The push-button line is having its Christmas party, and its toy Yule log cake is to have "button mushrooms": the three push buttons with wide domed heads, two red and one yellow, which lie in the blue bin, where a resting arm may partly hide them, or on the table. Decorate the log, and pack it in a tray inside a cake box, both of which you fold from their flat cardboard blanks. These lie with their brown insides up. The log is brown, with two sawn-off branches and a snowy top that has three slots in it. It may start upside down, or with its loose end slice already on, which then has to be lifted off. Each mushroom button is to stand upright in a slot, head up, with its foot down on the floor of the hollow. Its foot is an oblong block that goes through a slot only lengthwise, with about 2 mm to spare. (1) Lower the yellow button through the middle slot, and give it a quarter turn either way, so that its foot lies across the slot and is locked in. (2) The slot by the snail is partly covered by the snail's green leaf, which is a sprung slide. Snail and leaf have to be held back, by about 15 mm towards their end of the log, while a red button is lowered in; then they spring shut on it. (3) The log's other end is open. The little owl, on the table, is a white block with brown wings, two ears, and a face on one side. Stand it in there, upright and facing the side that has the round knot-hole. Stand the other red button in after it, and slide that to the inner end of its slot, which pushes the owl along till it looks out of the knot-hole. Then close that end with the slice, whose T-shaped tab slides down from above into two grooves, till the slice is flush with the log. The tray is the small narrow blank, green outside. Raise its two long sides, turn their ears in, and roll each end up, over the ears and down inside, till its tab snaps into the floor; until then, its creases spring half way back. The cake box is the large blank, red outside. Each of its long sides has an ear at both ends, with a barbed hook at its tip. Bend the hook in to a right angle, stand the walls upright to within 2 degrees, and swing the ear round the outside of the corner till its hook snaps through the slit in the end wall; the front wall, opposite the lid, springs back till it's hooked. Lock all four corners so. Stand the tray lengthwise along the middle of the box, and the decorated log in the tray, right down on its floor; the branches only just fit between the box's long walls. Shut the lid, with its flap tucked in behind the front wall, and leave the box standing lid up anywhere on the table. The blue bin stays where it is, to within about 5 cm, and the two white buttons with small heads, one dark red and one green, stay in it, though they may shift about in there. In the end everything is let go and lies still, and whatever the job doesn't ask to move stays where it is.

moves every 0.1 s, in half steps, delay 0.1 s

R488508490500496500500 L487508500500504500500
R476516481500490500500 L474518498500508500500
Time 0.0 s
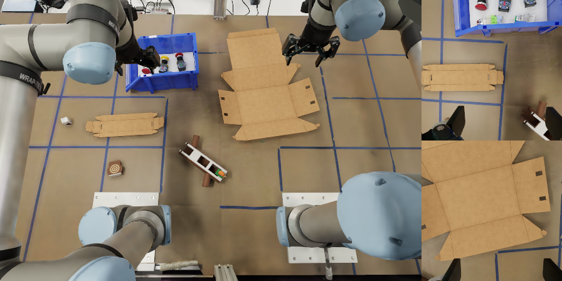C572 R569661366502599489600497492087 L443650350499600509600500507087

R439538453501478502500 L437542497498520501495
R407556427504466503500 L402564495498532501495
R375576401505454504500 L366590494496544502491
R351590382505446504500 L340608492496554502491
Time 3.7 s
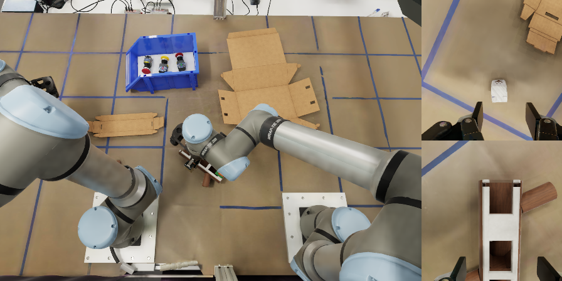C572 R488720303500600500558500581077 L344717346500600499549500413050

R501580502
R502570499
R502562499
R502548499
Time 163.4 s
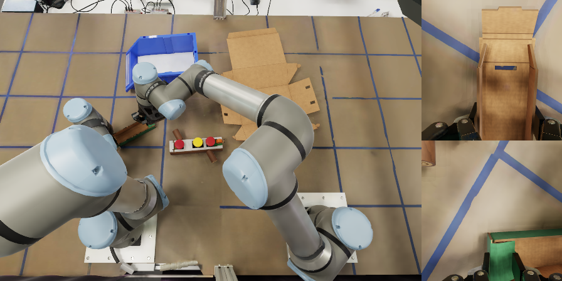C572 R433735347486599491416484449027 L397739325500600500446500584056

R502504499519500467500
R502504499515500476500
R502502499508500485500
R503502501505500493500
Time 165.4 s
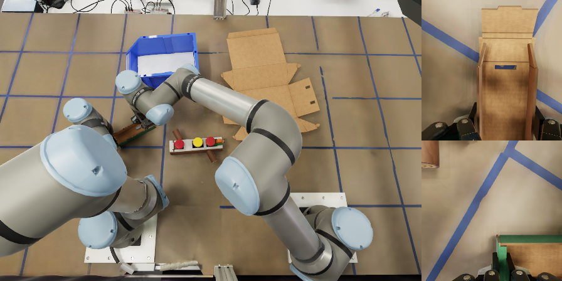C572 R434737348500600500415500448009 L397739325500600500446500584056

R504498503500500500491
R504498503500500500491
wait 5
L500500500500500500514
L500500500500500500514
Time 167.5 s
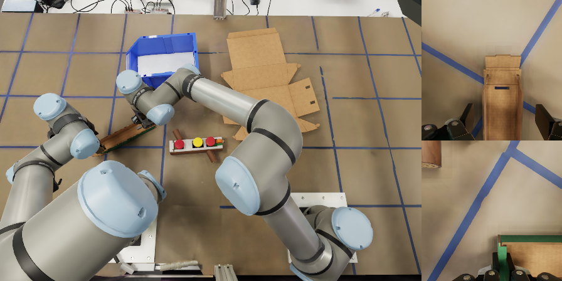C572 R435737348500600500415500448009 L386722319500600500448500585070

L486488491
L492492498
L495496498
L497496499
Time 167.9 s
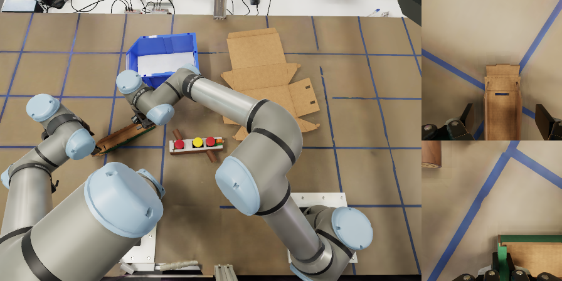C572 R435737348500600500415500448009 L385721318500600500448500585070

hold
hold
hold
hold
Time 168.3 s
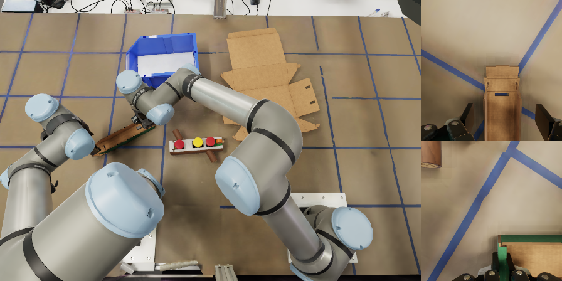C572 R435737348500600500415500448009 L384721318500600500448500585070

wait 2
L497508499
L495516498
L487538493500502500500
L483558489
L485568488
L487572489
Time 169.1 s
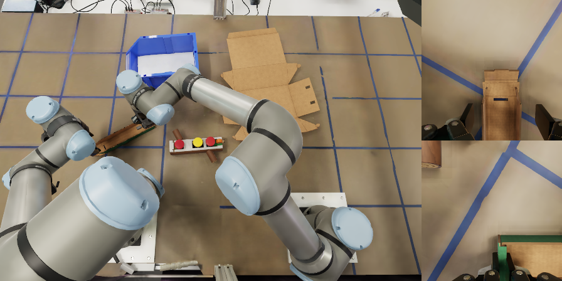C572 R435737348500600500415500448009 L383725317500600500448500586070

L491564491
L494556494
L498544496
L501532497
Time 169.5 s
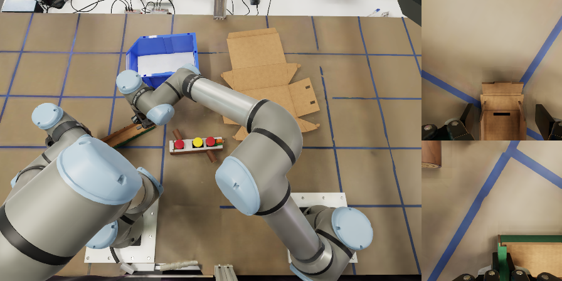C572 R435737348500600500415500448009 L382732317500600500448500586070

L501522497
L502514499
L502508499500500500460
L502504499500500500460
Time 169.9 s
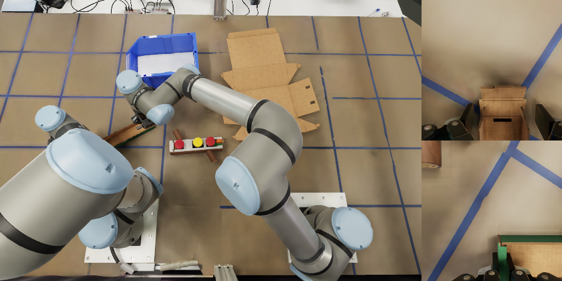C572 R435737348500600500415500448009 L382735317500600500448500586070

L502502499500500500460
hold
L502502499499500498460
L502502499499500498462
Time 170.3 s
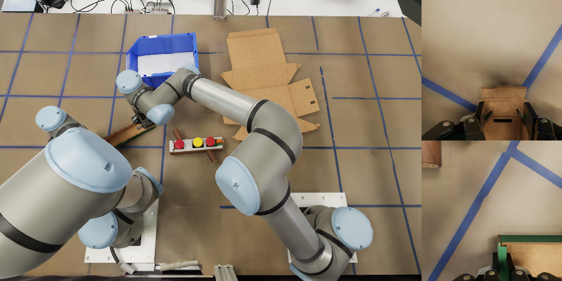C572 R435737348500600500415500448009 L382735317500600500448499586031

L500500500499500498477
L500500500500500500478
L498498501500500500483
L498498501500500500494
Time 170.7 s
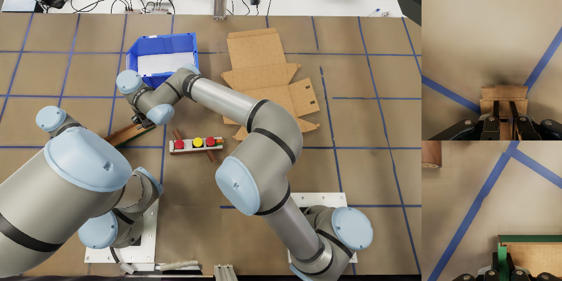C572 R435737348500600500415500448009 L382735316501600500448500586007

hold
hold
hold
hold
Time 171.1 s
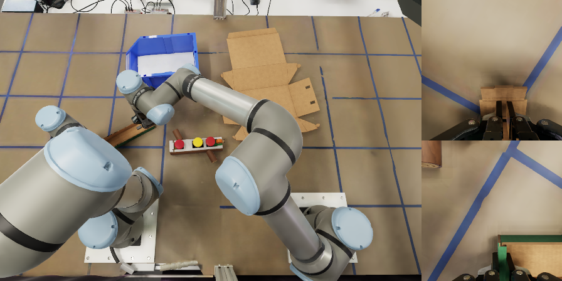C572 R435737348500600500415500448009 L382735316501600500448500586008

hold
L499492498
L499482498
L494460497
L490440494
L485442492512524498500
L481452490522548495500
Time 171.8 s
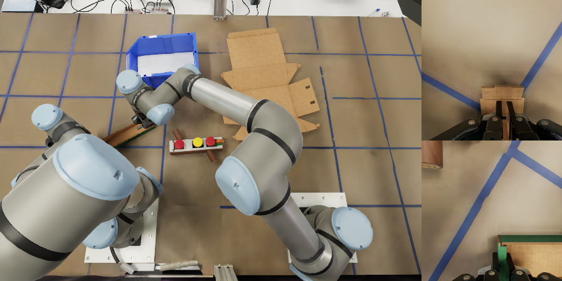C572 R435737348500600500415500448009 L381730316501600500449500586008

L477468487535572493500
L474482485541586492500
L473492483544596490494
L470496482549600490494
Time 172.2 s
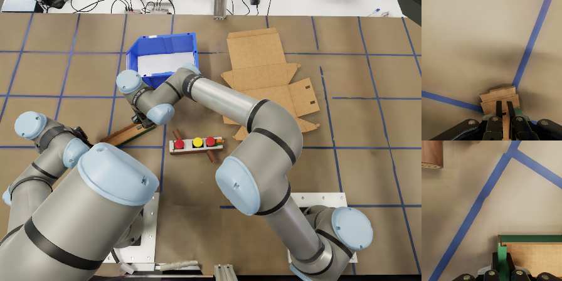C572 R435736348500600500415500448009 L378726315506599513476488596008

L470498482549602490492
L470498482551602489492
L473500483551602489500
L471500484551602489500
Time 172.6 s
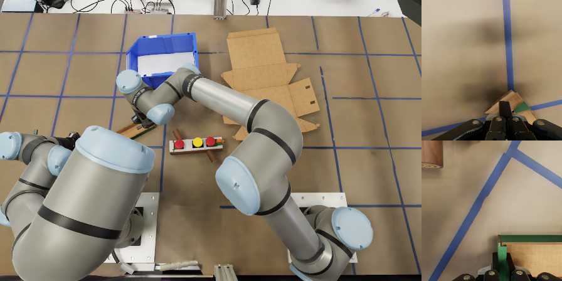C572 R435736348500600500415500448009 L374726312520594527517469594001

L474502485551602489500
L474502485550602487500
L478504484550602487500
L481508485550602487500
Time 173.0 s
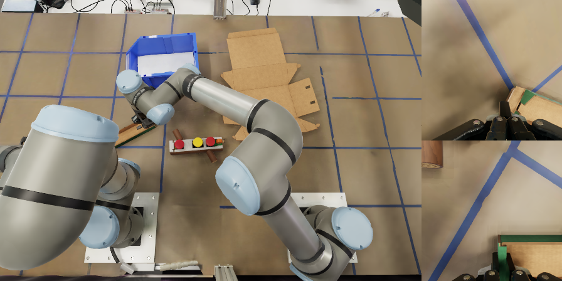C572 R435736348500600500415500448009 L371726310538586533551451571000

L485522488540578490500
L488536490528554492500
L493546495516530496500
L498550496508514498500
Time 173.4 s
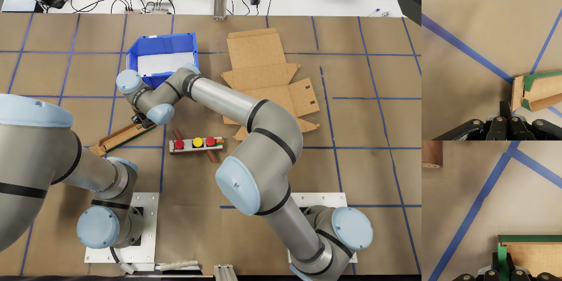C572 R435736348500600500415500448009 L369729309552579532567439543000

L500544500504506498500
L503536501
L504524500
L504516500
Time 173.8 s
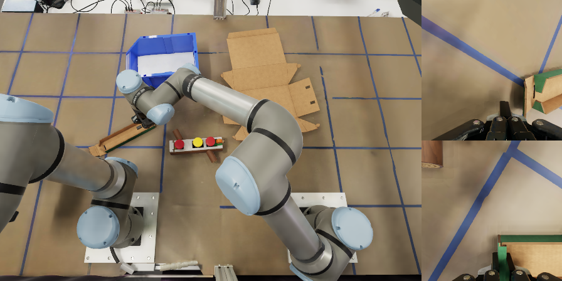C572 R435736348500600500415500448009 L369733309553579532567438541000

L504510500
L503506501
L503504501
hold
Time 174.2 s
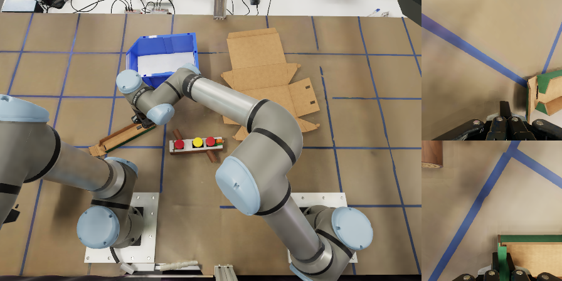C572 R435736348500600500415500448009 L369734309553579532567438541000

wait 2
L512502505
L522504511
L519504510
L525500514
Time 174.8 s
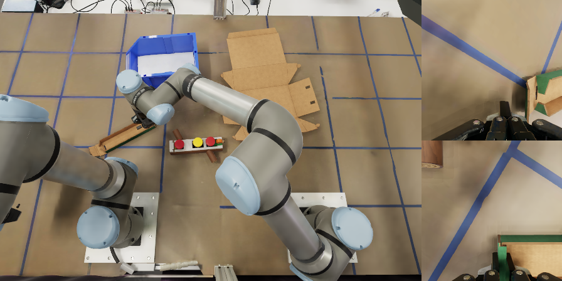C572 R435736348500600500415500448009 L371735310553578532567438541000

L527494517
L524492515
L526488515499500503500
L527484517
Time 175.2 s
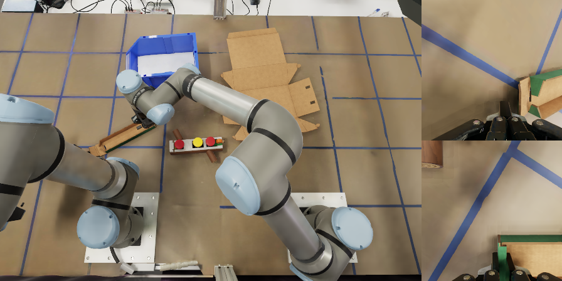C572 R435736348500600500415500448009 L374735312553578532567438541000

L522486516
L525482516498500505500
L527480517497500506500
L523484513497500506500
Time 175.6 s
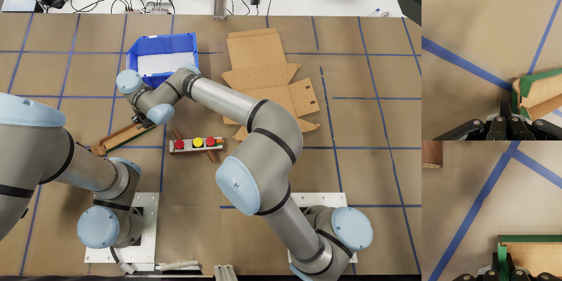C572 R435736348500600500415500448009 L377733314552579531568439541000

L514490509497500506514
L506496503498500505513
L500500500497500504527
L497504499497500504527
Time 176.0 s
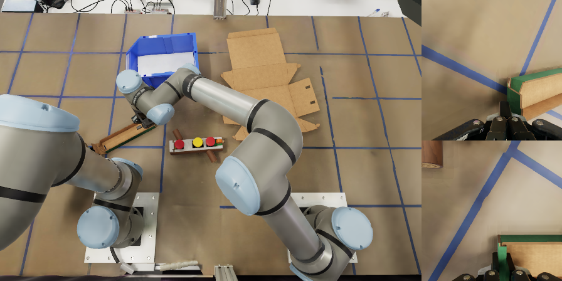C572 R435736348500600500415500448009 L379732315550581530569441542007

L504504503497500504519
L508504507499500503513
L515502510498500501506
L517500511
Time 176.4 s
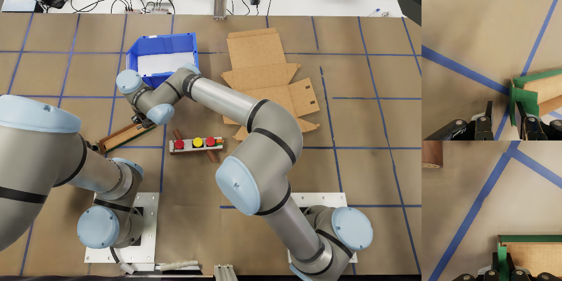C572 R435736348500600500415500448009 L380733315550582530570442542027

L517500511
L516498509
L516498509
L514498509
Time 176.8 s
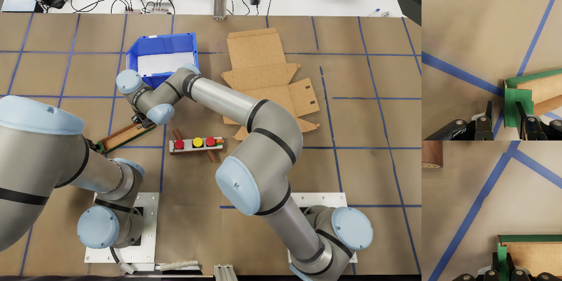C572 R435736348500600500415500448009 L382733316550582529570442542027

L514498509
L511498508
L511498508
L508498507
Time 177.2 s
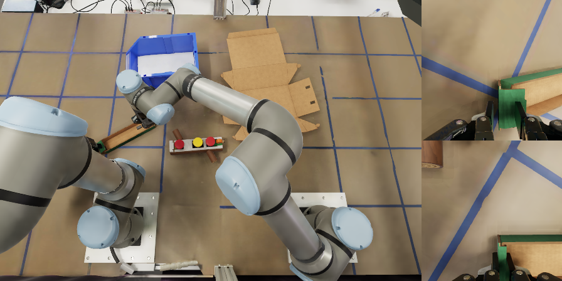C572 R435736348500600500415500448009 L384733317550582529570442542027

L508498507
L507498505
L507498505
L507498505
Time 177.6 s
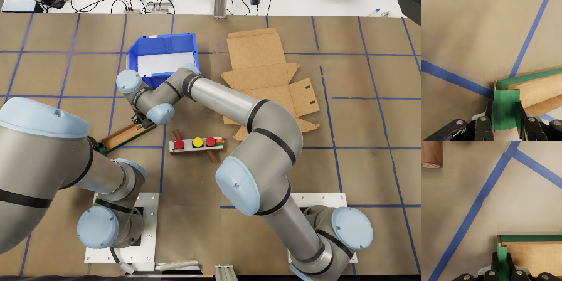C572 R435736348500600500415500448009 L385733318550582529570442542027

L507498505
L507498505
L505498504
L505498504
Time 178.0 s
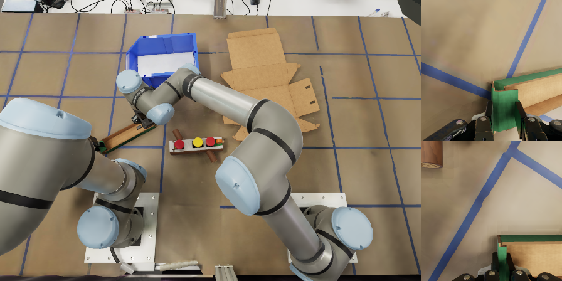C572 R435736348500600500415500448009 L386732319550582529570442542027

L505498504
L506498503
L507498505
L505498504
